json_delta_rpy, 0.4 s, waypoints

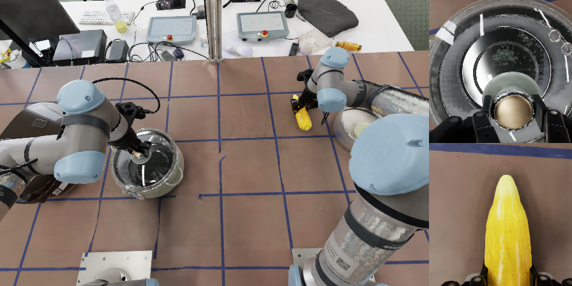R 667 -371 22, -1 1 -100, 8 -100 -1, 39. L 429 269 185, 0 0 -100, -23 -97 0, 47. Camera 182 -2 803, 40 3 -91, -2 -100 -4

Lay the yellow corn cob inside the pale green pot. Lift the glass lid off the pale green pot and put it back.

{"right": {"position": {"x": 0.2, "y": 0.0, "z": 35.0}, "rotation": {"roll": 0.0, "pitch": -0.2, "yaw": 0.0}, "grip": 0.00}, "left": {"position": {"x": 0.1, "y": 0.0, "z": 24.4}, "rotation": {"roll": 0.0, "pitch": 0.0, "yaw": -0.1}, "grip": 0.07}}
